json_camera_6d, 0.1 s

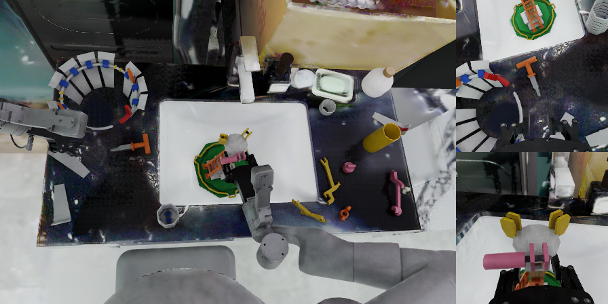R 21 10 877, -29 -82 49, 95 -22 21, 43. L -314 -34 740, 42 16 89, -10 99 -13, 24. Camera 881, 15 -30 -94
{"right": {"position": [0.021, 0.010, 0.877], "rotation": [0.062, -0.532, -0.844, 0.954, -0.218, 0.208], "gripper": 0.043}, "left": {"position": [-0.314, -0.034, 0.740], "rotation": [0.902, 0.034, -0.431, -0.100, 0.986, -0.133], "gripper": 0.024}}

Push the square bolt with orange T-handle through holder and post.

{"right": {"position": [0.029, 0.031, 0.867], "rotation": [0.062, -0.537, -0.842, 0.954, -0.215, 0.207], "gripper": 0.042}, "left": {"position": [-0.293, -0.035, 0.756], "rotation": [0.892, 0.257, -0.372, -0.310, 0.947, -0.088], "gripper": 0.024}}
